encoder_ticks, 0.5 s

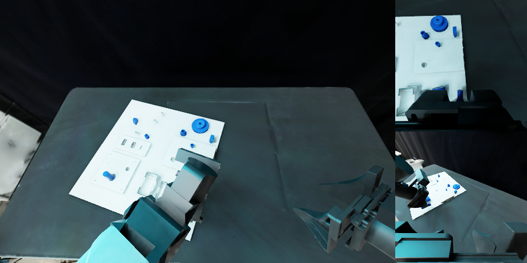R joints -6 61 47 -26 -34 -25, 298 -197 161, 69 50 -53, 58 -81 0, 73. L joints -35 97 62 -27 -6 -13, 306 49 41, 45 -18 -87, -35 -94 2, 11. Camera 238 19 530, 51 4 -86, 3 -100 -3
1985,2743,2588,1750,1663,1768,73,1652,3151,2759,1740,1978,1902,11

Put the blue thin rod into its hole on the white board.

1985,2743,2588,1750,1663,1768,73,1779,3061,2810,1641,2017,1992,0
